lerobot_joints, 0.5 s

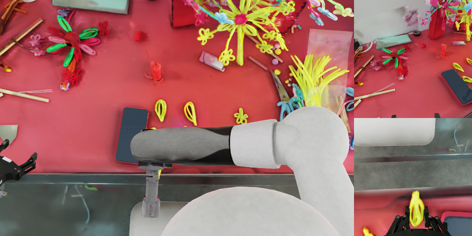R joints 74 -10 -116 -73 -10 1 63, 272 128 12, 0 1 -100, 1 100 1, 23. L joints 52 25 -58 -117 -24 25 -58, 257 449 200, 75 -28 -60, -36 -93 -2, 69. Camera 115 63 1138, 26 2 -97, 6 -100 0
{"right_j1.pos": 74.5, "right_j2.pos": -10.2, "right_j3.pos": -115.6, "right_j4.pos": -73.1, "right_j5.pos": -9.8, "right_j6.pos": 1.0, "right_j7.pos": 63.4, "right_grip.pos": 33, "left_j1.pos": 52.2, "left_j2.pos": 25.4, "left_j3.pos": -57.6, "left_j4.pos": -117.4, "left_j5.pos": -23.7, "left_j6.pos": 25.2, "left_j7.pos": -58.2, "left_grip.pos": 100}

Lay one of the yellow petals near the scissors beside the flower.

{"right_j1.pos": 78.1, "right_j2.pos": -1.8, "right_j3.pos": -110.7, "right_j4.pos": -84.0, "right_j5.pos": -4.4, "right_j6.pos": 17.2, "right_j7.pos": 67.2, "right_grip.pos": 14, "left_j1.pos": 52.2, "left_j2.pos": 25.4, "left_j3.pos": -57.6, "left_j4.pos": -117.4, "left_j5.pos": -23.7, "left_j6.pos": 25.2, "left_j7.pos": -58.2, "left_grip.pos": 100}
